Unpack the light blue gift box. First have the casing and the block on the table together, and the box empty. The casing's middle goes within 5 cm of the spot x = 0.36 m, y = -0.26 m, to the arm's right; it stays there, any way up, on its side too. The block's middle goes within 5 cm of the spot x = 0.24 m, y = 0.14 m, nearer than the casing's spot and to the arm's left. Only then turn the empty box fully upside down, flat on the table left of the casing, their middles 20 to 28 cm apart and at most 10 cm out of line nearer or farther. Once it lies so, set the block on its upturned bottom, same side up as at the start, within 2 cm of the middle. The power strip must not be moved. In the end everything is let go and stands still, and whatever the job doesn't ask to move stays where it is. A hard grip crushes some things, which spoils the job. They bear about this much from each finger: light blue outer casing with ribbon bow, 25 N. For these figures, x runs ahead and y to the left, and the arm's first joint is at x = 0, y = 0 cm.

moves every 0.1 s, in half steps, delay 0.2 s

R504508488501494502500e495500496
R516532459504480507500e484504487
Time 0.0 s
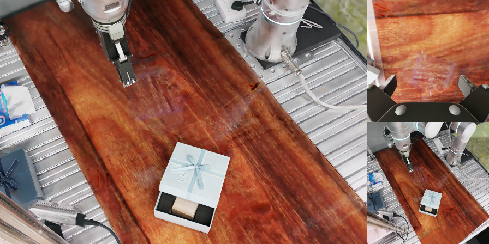C564 R462701383498600500547501412096e555553441

R546564413505460511500e471508474
R596592370501442509500e459512463
R651604344499430506500e453516457
R696602340494426499500e451518455
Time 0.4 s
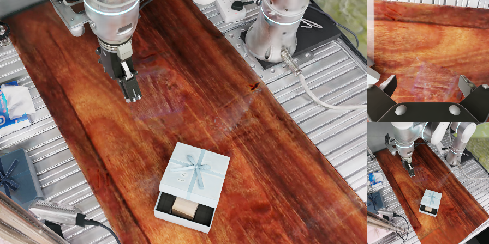C564 R467709366489599498567506426096e551554438

R726588356488430493500e456518459
R709564396489444490500e466516467
R651542449495464492500e479510478
R568520484499486496500e489506490
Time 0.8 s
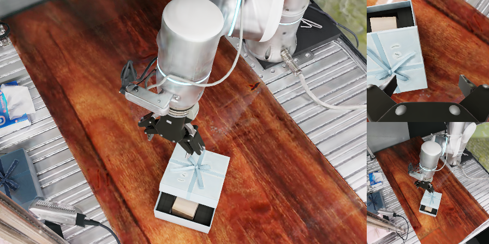C564 R504724335493599485594502465096e543557431

R517508501
hold
hold
hold
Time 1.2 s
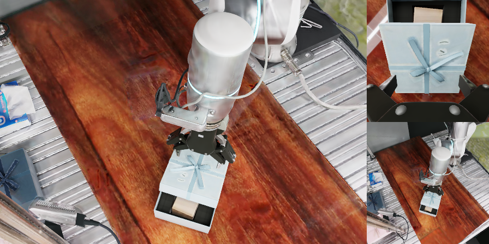C564 R513726333495599485596500471096e541558429

hold
R500502500500500500460
R500504500500500500460
R500506500500500500460
R498508501500500500464
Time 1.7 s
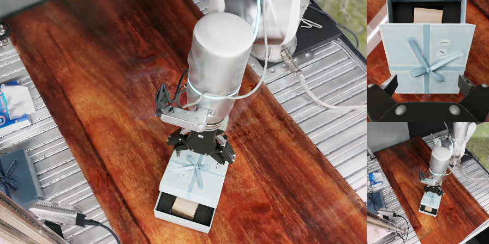C564 R513726333495599485596500471076e541558428

R498508501500500500480
R497508502500500500487
R498508501
R498510504
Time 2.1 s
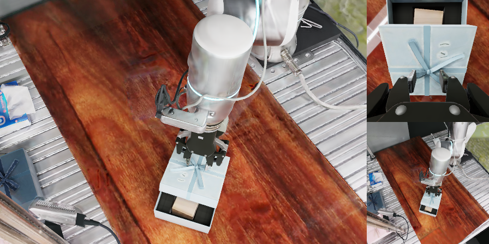C564 R513727332495599484596500471040e540558427

R499508503
R498506504
R499506503
R499506503
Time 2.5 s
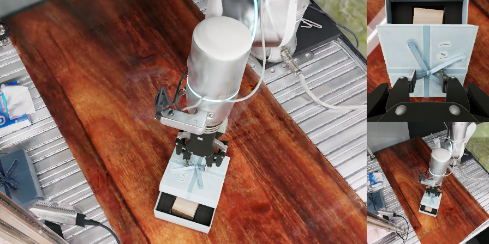C564 R512728332495599484596500471040e539559427

R499506503
R499506503
R498506501
R499506503
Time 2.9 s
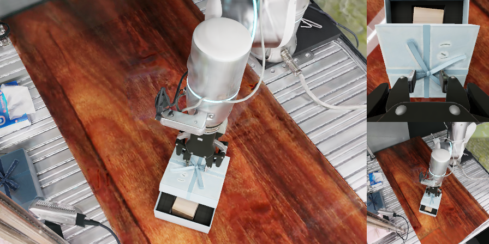C564 R512729332495599484596500471040e539559426

R499504503
R499504503
R498504501
R499506503
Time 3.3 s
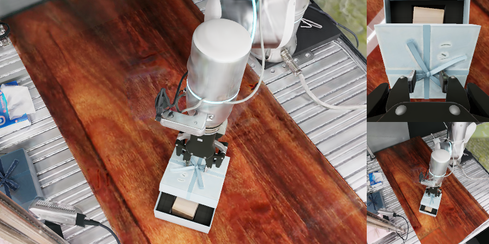C564 R512730332495599484596500471040e539559425

R498504501
R499504503
R498504501
R500504500
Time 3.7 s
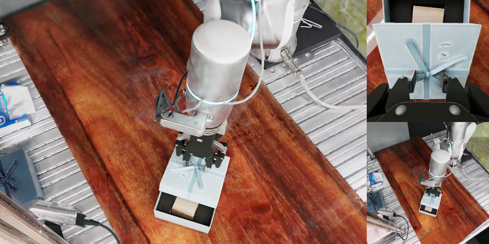C564 R512730332495599484596500471040e538559425

R500504500
R500500500
hold
R500498500
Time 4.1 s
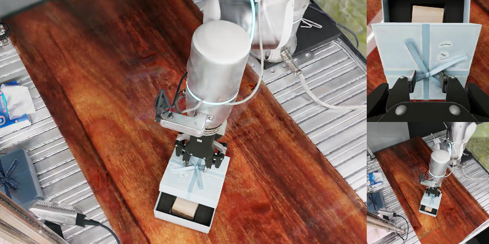C564 R512731332495599484596500471040e538559425

hold
R500498500
R500498500
R500496500500500500469
R500496500500500500469
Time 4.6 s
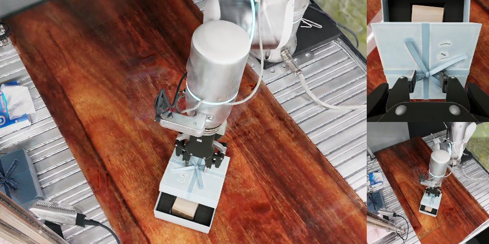C564 R512731332495599484596500471040e538559425

R501496497498500501471
R502498499500500500488
R501502504
hold
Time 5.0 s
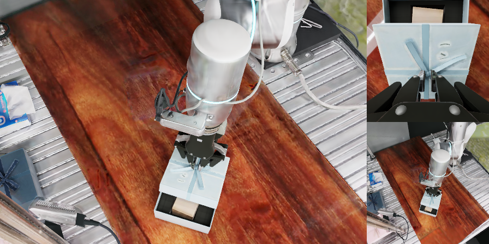C564 R512730332495599484596500471010e539559425

hold
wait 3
R501494502
R502488503
R502472506
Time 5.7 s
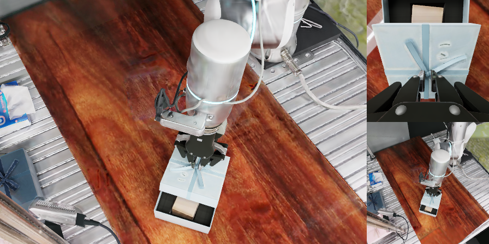C564 R512730333495599485596500471010e539559426

R504460509
R504454507
R505454504
R503458505509500499500
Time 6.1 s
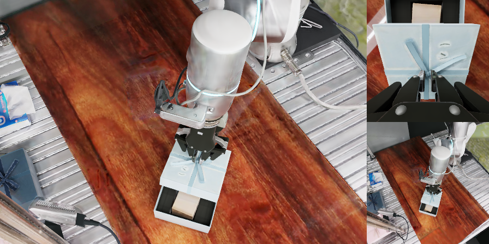C564 R513724336496599485596500470010e542557431

R499458506520500494500
R493452493522498493500
R486448485523500492500
R487454492525500491500
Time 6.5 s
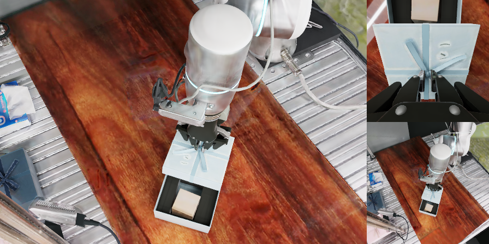C564 R513718342499600500596500471010e544556434

R486456490523500492500
R492470484511500495500
R493486478
R497498495
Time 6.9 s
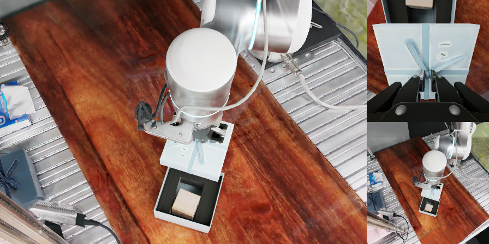C564 R512711342505599517596500471010e540558430

hold
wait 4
R472510523502508499500e498500504
R400534585502528499500e489502517
R315564684502558499500e478504536
